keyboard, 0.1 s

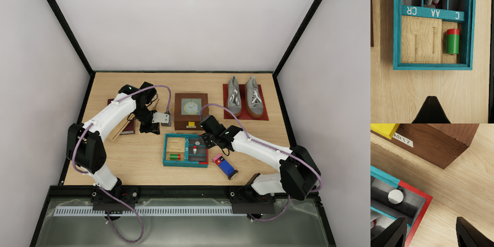R 125 857 429, -10 86 49, 89 -14 42, 47. L -118 795 416, 36 91 -18, 0 -19 -98, 0. Camera 961, 1 86 50, 100 -1 0

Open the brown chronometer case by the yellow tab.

R> a11 f1 w2 i2 e2 j1 L> a5 f6 w4 q3 j1
